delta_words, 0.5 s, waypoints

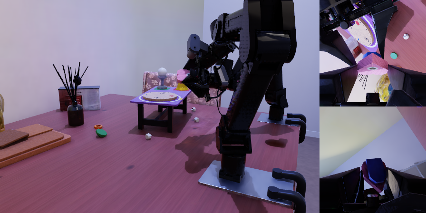R 88 138 918, -83 -18 -53, 22 77 -60, 51. L 85 129 899, -61 59 53, -8 62 -78, 51. Camera 362, 0 25 97, 100 0 0

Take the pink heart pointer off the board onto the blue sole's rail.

R right 11 up 41 away 1 tipnear 3 ccw 2 tipleft 7 close 15 L right 3 down 19 near 14 tipnear 7 cw 2 tipleft 1 close 40
